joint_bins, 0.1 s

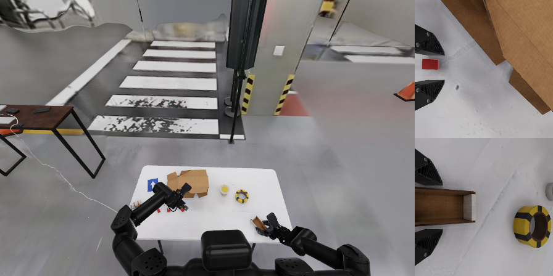R joints -41 -82 89 -108 -62 7 -2, 362 -320 30, 49 35 -80, 59 -81 1, 67. L joints -57 49 -68 -93 74 68 9, 465 218 60, 22 -18 -96, -61 -79 1, 39. Camera -52 58 1299, 70 1 -71, 3 -100 2

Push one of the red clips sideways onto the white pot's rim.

125 121 126 119 125 133 129 161 128 128 128 128 128 128 128 94
